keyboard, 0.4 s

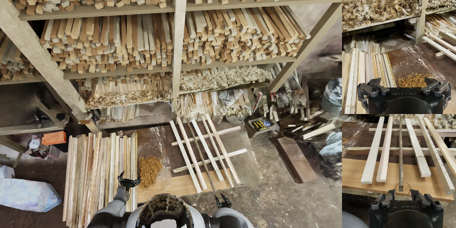R 351 1449 152, -22 64 73, 96 0 29, 37. L -239 1286 275, 11 59 80, 98 4 -17, 102. Camera 1527, 1 87 49, 100 -1 0

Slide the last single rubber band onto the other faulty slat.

R> a7 f12 w9 x6
